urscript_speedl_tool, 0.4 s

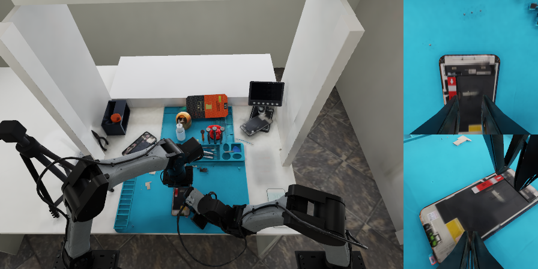R -70 888 303, -68 59 44, 54 -1 84, 6. L -102 864 376, 3 100 3, 100 -3 -1, 25. Camera 907, -2 82 57, 100 3 0

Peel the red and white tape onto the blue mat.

speedl(in_tool([0.003, 0.001, 0.001, -0.01, 0.01, 0.01]), a=5) # right
rq_move(241) # right
speedl(in_tool([0.003, -0.020, 0.008, 0.01, -0.02, 0.01]), a=5) # left
rq_move(192) # left
